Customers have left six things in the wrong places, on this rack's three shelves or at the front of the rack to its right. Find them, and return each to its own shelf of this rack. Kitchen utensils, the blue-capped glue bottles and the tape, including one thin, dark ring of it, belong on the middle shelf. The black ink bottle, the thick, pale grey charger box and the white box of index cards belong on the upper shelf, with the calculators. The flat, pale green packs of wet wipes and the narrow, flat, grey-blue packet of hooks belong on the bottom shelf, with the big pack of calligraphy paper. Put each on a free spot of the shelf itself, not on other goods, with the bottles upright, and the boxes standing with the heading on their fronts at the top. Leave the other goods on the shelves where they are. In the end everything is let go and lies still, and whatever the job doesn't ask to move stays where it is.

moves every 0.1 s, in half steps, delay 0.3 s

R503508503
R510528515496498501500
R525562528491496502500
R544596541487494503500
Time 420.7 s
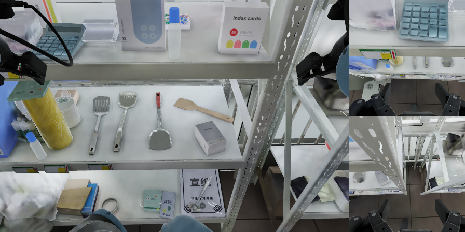C542 R586586373501588547600500498087 L412584371496587549600501505087

R565626543487492506500
R588648539487492509500
R608664525488492513500
R620672506492492515500
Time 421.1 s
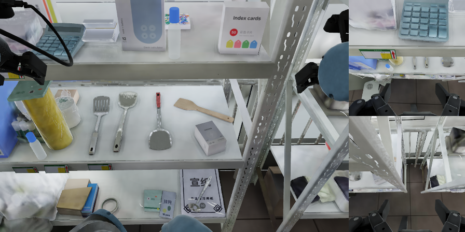C542 R593600379498591542600502501087 L412584371496587549600501505087

R624674483498492518500
R621666462503492519500
R611650444509494519500
R597630435512496516500
